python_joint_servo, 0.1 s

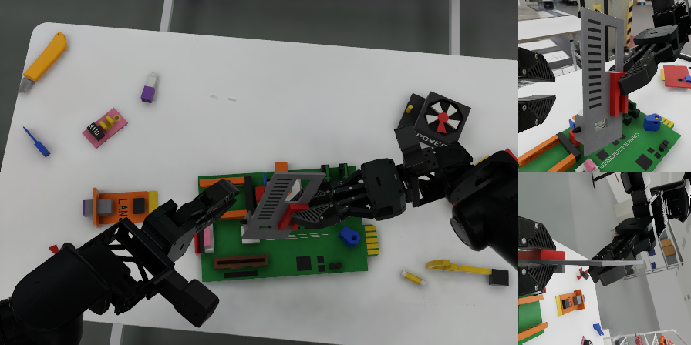R joints -54 -30 95 -53 -67 -23 73, 386 1 175, -32 93 -19, 93 26 -27, 15. L joints -23 73 -69 -135 -38 28 -11, 393 115 204, 65 -53 -54, -44 31 -84, 16. Camera 128 38 1158, 31 3 -95, 10 -99 0
right.servo_j([-0.949, -0.515, 1.659, -0.922, -1.164, -0.396, 1.268])
right.gripper.move(0.015)
left.servo_j([-0.400, 1.266, -1.212, -2.355, -0.655, 0.487, -0.195])
left.gripper.move(0.016)

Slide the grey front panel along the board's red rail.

right.servo_j([-0.919, -0.557, 1.652, -0.996, -1.248, -0.300, 1.220])
right.gripper.move(0.000)
left.servo_j([-0.405, 1.242, -1.166, -2.416, -0.516, 0.582, -0.273])
